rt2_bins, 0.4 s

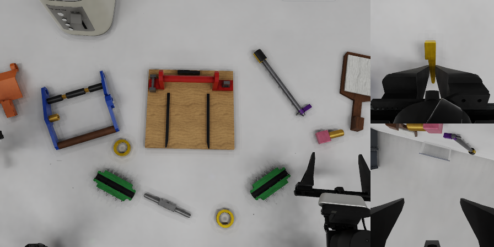R 244 -322 124, 99 -8 -8, 6 97 -23, 88. L 244 481 49, 0 0 -100, -41 91 0, 10. Camera 160 5 759, 24 0 -97, 2 -100 0

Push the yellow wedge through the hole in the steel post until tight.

0 128 128 128 128 128 128 0 156 104 143 122 119 120 255
